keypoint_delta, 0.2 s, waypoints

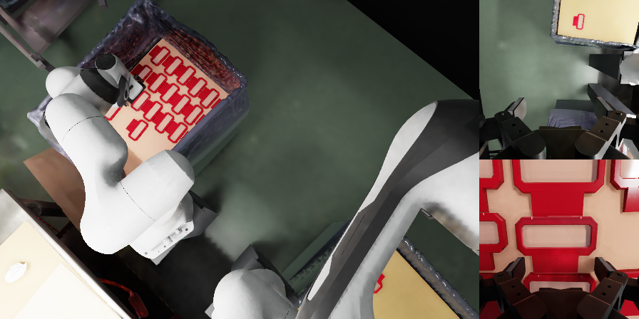R -455 1455 544, 0 100 -1, -61 -1 -79, 85. L 316 562 72, 4 100 2, -67 4 -74, 85. Camera 1079, 0 98 18, 100 0 0

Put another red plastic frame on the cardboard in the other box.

R500506501502500504497500496
